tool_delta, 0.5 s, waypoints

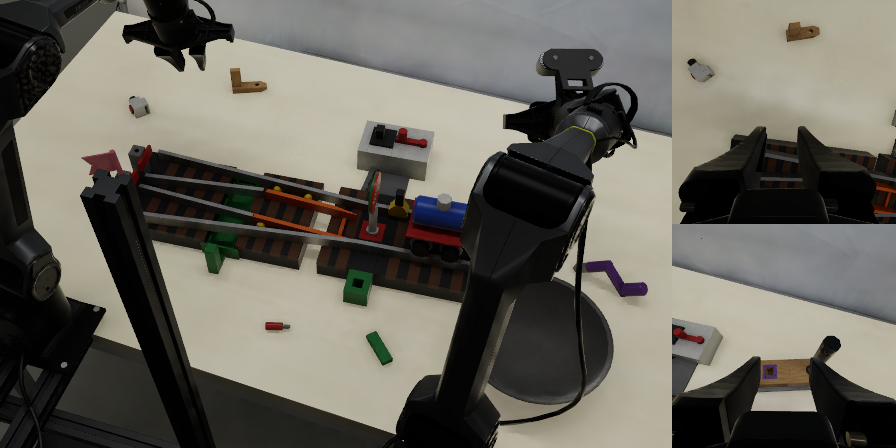R 309 765 803, 2 69 73, 100 1 -4, 42. L -228 774 949, 9 96 25, 99 -7 -7, 28. Camera 960, 0 78 63, 100 0 0

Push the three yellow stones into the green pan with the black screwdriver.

R497553521506512495500 L500500500500500500501
